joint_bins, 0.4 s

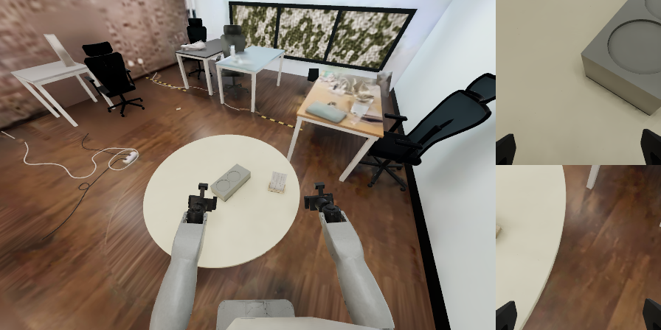R joints 6 -9 -1 96 1 -39 1, 590 -302 143, 78 -9 -62, 2 -99 16, 89. L joints -6 8 0 -96 0 40 0, 588 283 136, 76 8 -64, -2 -99 -14, 89. Torso joints -135. Base. Camera 159 63 885, 66 -1 -75, -1 -100 1

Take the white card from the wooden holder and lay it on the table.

128 128 128 128 128 128 128 253 128 128 128 128 128 128 128 253 128 144 128 130
